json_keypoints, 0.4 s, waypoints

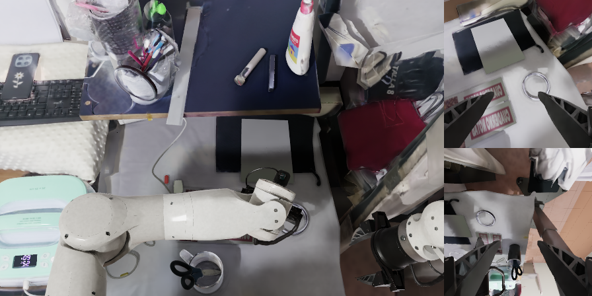R 279 -278 224, -3 37 -93, -100 -9 0, 70. L 430 -121 116, 37 -17 -92, -41 -91 0, 81. Camera 102 -8 1051, 46 1 -89, 3 -100 0
{"right": {"points": [282.8, -322.4, 335.3, 323.8, -274.0, 224.0, 234.5, -281.9, 223.8]}, "left": {"points": [386.3, -101.1, 225.4, 409.4, -167.4, 115.7, 451.0, -75.1, 115.4]}}

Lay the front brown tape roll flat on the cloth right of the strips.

{"right": {"points": [282.8, -322.7, 335.5, 323.8, -274.3, 224.1, 234.4, -282.1, 224.0]}, "left": {"points": [386.7, -100.9, 226.3, 410.0, -167.9, 116.8, 452.0, -74.6, 116.5]}}
